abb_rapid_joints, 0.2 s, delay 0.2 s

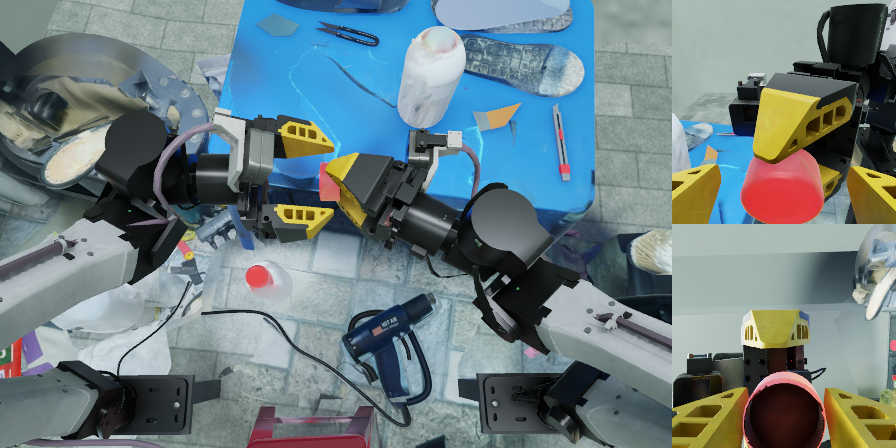R joints 43 74 26 46 -17 90, 252 -10 731, 50 87 -2, -3 -1 -100, 42. L joints -29 87 37 49 62 -1, 249 8 738, -1 -100 -1, -100 1 1, 72. Camera 52 -13 1223, 29 1 -96, -1 -100 -2
T_ROB_R: MoveAbsJ [42.5,73.8,26.0,46.2,-17.2,90.0], vmax, fine, tool0;
T_ROB_R: g_MoveTo 42.0;
T_ROB_L: MoveAbsJ [-28.9,87.0,37.3,49.1,61.8,-0.6], vmax, fine, tool0;
T_ROB_L: g_MoveTo 72.2;

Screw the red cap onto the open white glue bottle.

T_ROB_R: MoveAbsJ [42.5,74.0,26.0,46.2,-17.2,90.0], vmax, fine, tool0;
T_ROB_R: g_MoveTo 31.0;
T_ROB_L: MoveAbsJ [-28.9,87.8,37.2,50.1,61.6,-1.0], vmax, fine, tool0;
T_ROB_L: g_MoveTo 72.1;
